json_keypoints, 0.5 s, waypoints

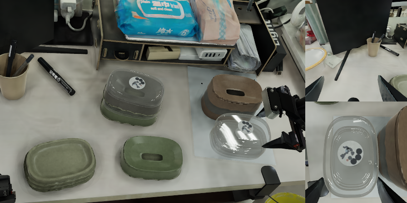R 344 -319 72, 10 50 -86, 99 -17 2, 82. L 244 328 142, 98 13 -13, 12 -99 -4, 88. Camera -105 192 772, 59 -27 -76, -17 -96 21
{"right": {"points": [331.8, -378.7, 175.2, 294.2, -310.6, 70.7, 394.3, -327.6, 72.9]}, "left": {"points": [125.6, 313.4, 157.6, 250.2, 275.0, 140.2, 237.1, 381.9, 144.6]}}

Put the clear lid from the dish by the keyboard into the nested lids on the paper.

{"right": {"points": [332.1, -384.9, 170.0, 297.0, -315.3, 67.2, 390.1, -330.7, 68.4]}, "left": {"points": [125.6, 313.4, 157.7, 250.2, 274.8, 140.5, 237.2, 381.8, 144.8]}}
